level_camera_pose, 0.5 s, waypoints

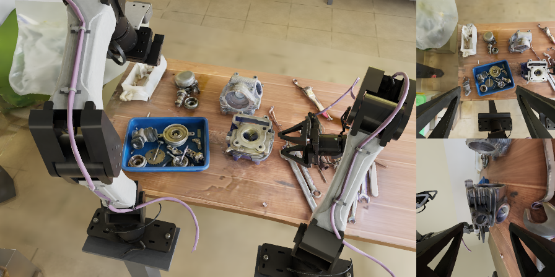R 205 754 583, -94 26 24, 27 96 2, 75. L -157 508 635, 12 88 46, 97 0 -24, 90. Camera 829, 0 78 62, 100 0 0
R551688396406526524527596502075 L461627409512588546597500476090

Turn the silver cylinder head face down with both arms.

R551686396406520529523597507076
